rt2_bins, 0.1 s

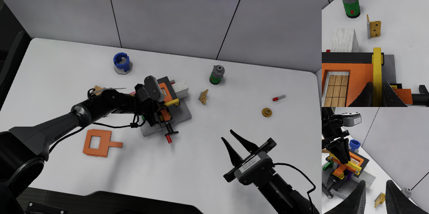R 292 -192 266, 73 65 -20, 67 -63 40, 21. L 410 2 129, 37 -61 -70, -85 -53 2, 9. Camera 101 -46 870, 38 6 -92, 16 -99 0

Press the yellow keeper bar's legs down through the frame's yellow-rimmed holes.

0 128 128 128 128 128 128 201 128 128 127 128 128 128 255
